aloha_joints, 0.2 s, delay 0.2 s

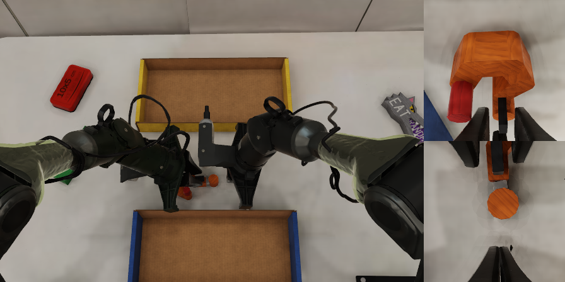R joints 39 114 -64 17 35 -65, 267 -34 39, -2 24 -97, 100 2 -2, 0. L joints -29 112 -51 -61 32 -68, 265 43 48, 0 -54 -84, 100 2 -1, 18. Camera -9 -11 857, 40 2 -92, 0 -100 -2
[-0.514, 1.946, -0.891, -1.069, 0.562, -1.181, 0.18, 0.689, 1.996, -1.115, 0.293, 0.619, -1.128, 0.00]

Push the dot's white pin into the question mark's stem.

[-0.527, 1.963, -0.894, -1.099, 0.539, -1.156, 0.18, 0.699, 2.037, -1.114, 0.323, 0.553, -1.159, 0.00]
